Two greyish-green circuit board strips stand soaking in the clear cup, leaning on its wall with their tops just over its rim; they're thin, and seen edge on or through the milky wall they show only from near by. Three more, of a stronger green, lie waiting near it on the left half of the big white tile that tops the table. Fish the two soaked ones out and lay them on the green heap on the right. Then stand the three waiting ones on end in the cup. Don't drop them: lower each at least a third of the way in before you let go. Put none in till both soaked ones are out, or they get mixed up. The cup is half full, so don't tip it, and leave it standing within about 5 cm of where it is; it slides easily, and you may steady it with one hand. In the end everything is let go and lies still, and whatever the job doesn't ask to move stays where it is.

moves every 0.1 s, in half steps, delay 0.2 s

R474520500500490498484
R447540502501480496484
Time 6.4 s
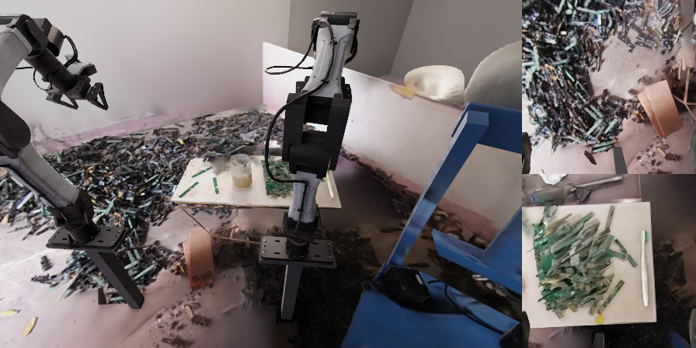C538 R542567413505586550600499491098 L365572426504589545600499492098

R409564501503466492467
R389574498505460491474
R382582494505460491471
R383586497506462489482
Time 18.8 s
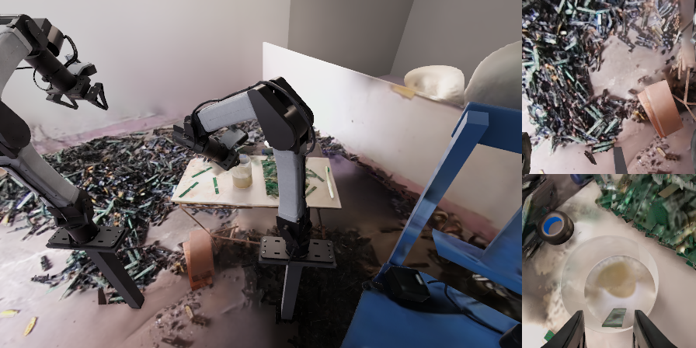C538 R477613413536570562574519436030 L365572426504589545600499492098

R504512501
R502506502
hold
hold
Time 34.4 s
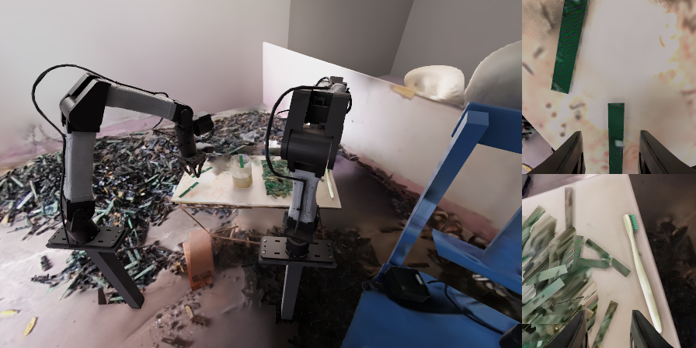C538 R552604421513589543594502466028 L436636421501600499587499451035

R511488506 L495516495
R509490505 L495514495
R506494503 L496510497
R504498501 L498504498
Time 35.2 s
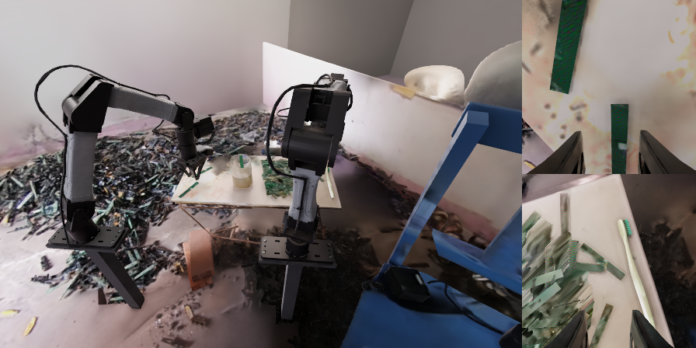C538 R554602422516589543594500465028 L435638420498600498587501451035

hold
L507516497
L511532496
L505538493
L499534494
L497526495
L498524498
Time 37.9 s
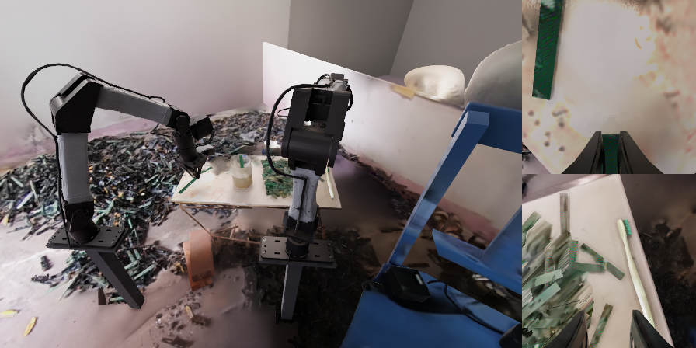C538 R554602422516589543594500465028 L441633419510598514584499446011

L579350502556522462490
L583350502555520460490
L585342503557518458490
L592350504562516453490
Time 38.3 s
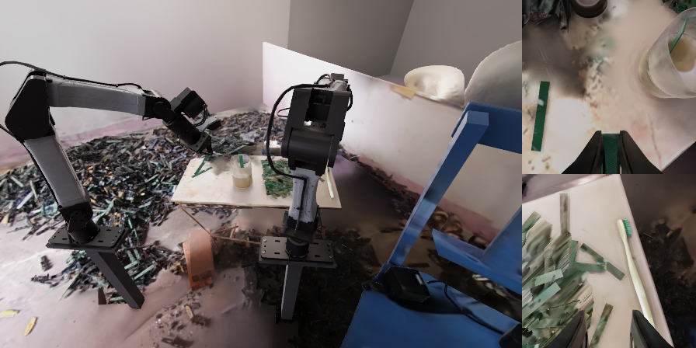C538 R554602422516589543594500465028 L457609421540582541575496434011

L601360503565516447490
L593424498560512448490
L585490497553510455490
L555574496535504479490
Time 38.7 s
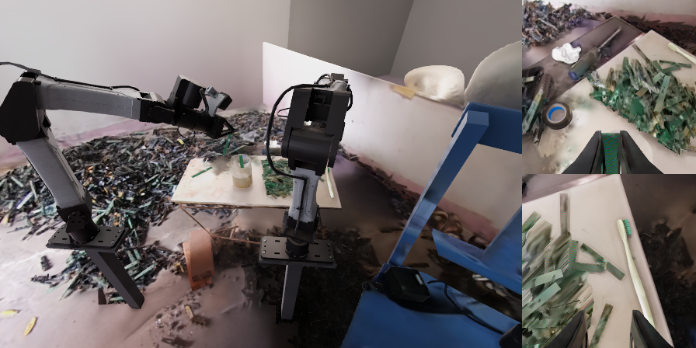C538 R554602422516589543594500465028 L478586422568545559567495426011

L529634496518502501490
L507634497509500509490
L500610498507500507490
L500578500505500505490
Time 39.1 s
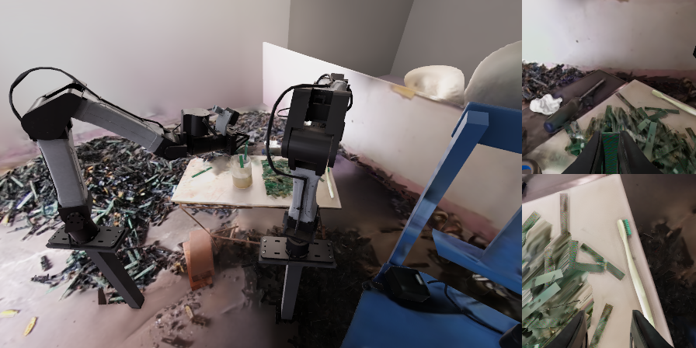C538 R554602422516589543594500465028 L488597421576519563564496424011

L500560500505502505490
L502526500
L502504500
L504490501
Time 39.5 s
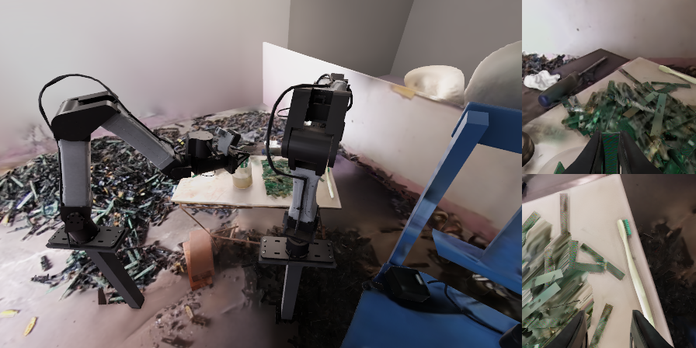C538 R554602422516589543594500465028 L488612421575521563565498424011

L502490500
L502490500
L504490501
L504490501
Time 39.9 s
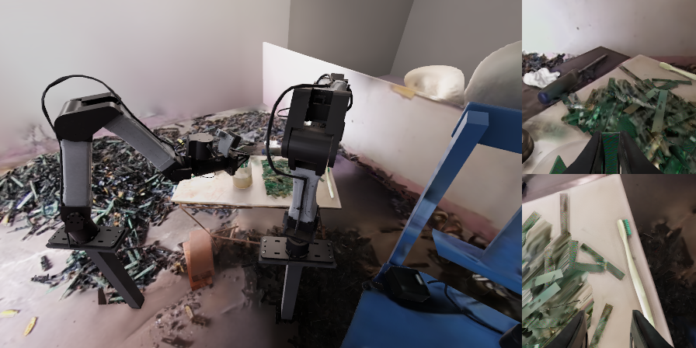C538 R554602422516589543594500465028 L488613421575521563565499424011

L502490500
L504490501
L504490501
L502490500
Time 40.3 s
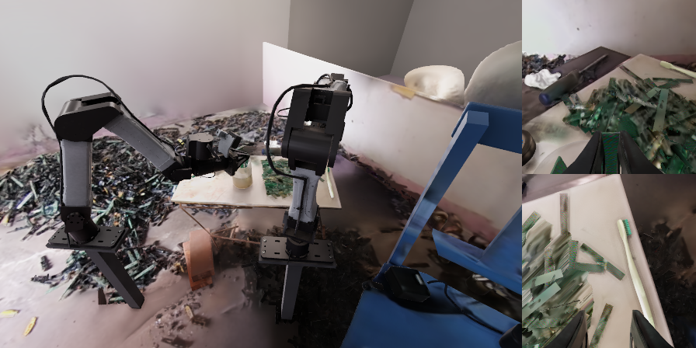C538 R554602422516589543594500465028 L488613421575520563564501423011

L502490500
L502492500
L502492500
L502492500
L502492500
L502492500
L502492500
L502492500
L502492500
L502492500
L502494500
L502494500
L500494500
L500496500
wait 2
L500496500500498500518
L500496500500498500518
L490476502495498505514
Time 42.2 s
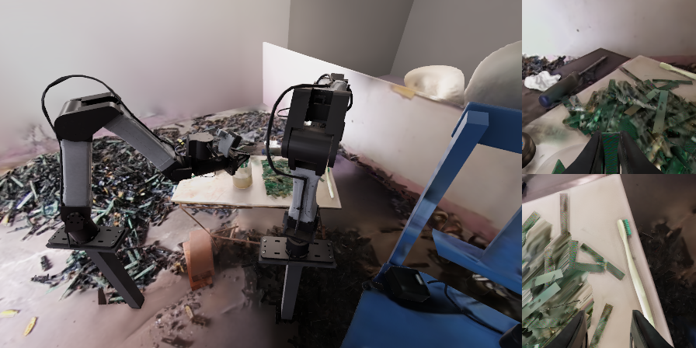C538 R554602422516589543594500465028 L488612421575520563564501423015

L479460505490498513500
L460460522480496525500
L445472540472496538500
L429494556465492547500
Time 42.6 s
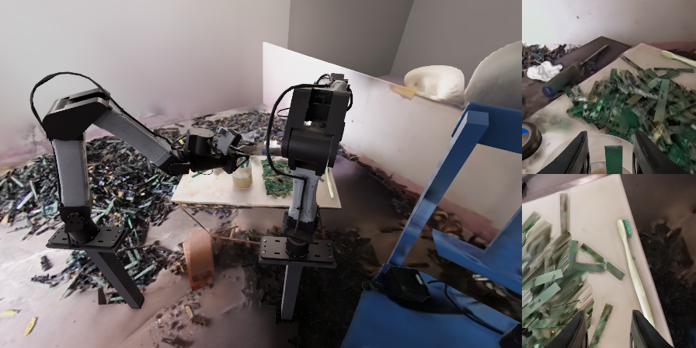C538 R554602422516589543594500465028 L485610420572533561564504423028

L428502560460492551500
L433510557458494550505
L437514557458496550505
L437542557454496554500
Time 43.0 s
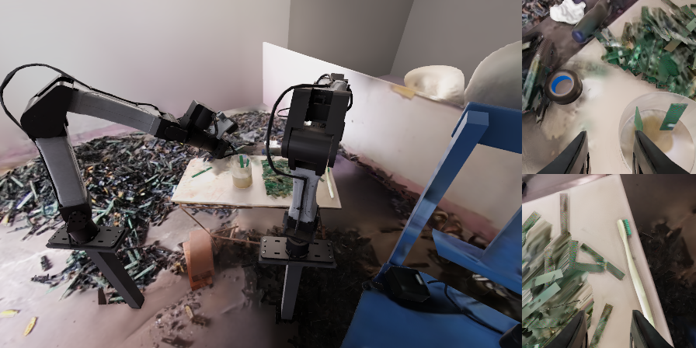C538 R554602422516589543594500465028 L470610428550569552566508425031

L433574557449498557500
L433598557445498554500
L433608557442496550500
L440620550445496542500
